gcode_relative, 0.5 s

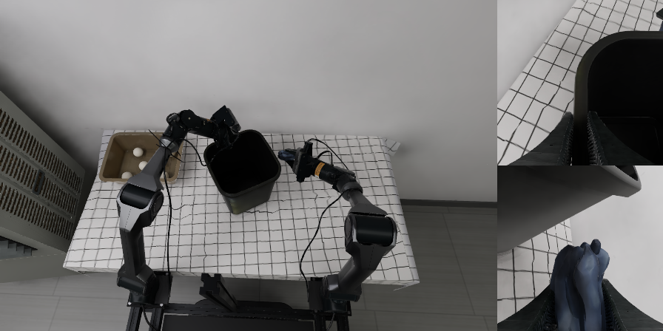R 428 -158 181, 62 70 -36, 60 -12 79, 27. L 474 30 224, 29 -65 -71, -88 -46 7, 10. Camera -103 -43 1026, 50 3 -87, 4 -100 -1

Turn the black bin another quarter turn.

T1 G91 G1 X1.5 Y0.7 Z0.4 A0.1 B0.0 C0.0 S0.0
T2 G91 G1 X0.5 Y-4.9 Z-4.8 A0.0 B0.5 C-2.9 S41.6
